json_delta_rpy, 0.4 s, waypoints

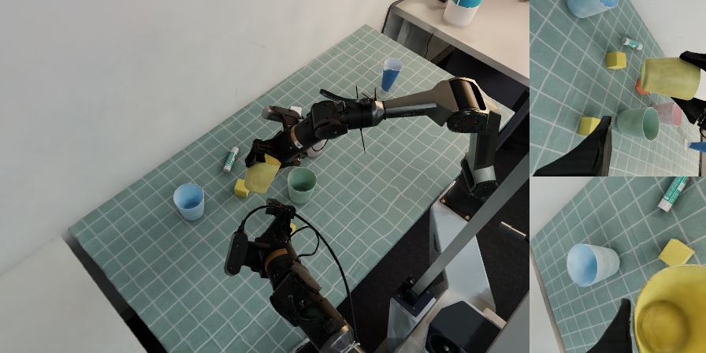R 372 66 171, 45 36 -82, -37 -76 -53, 73. L 230 197 232, 72 -42 -55, 25 -58 77, 95. Camera -30 456 985, 39 -38 -84, -69 -72 0

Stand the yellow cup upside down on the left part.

{"right": {"position": {"x": 10.7, "y": -35.3, "z": 37.8}, "rotation": {"roll": 21.9, "pitch": 10.5, "yaw": -6.6}, "grip": 0.67}, "left": {"position": {"x": 53.1, "y": -51.0, "z": 35.0}, "rotation": {"roll": -21.7, "pitch": 15.1, "yaw": -1.6}, "grip": 0.90}}
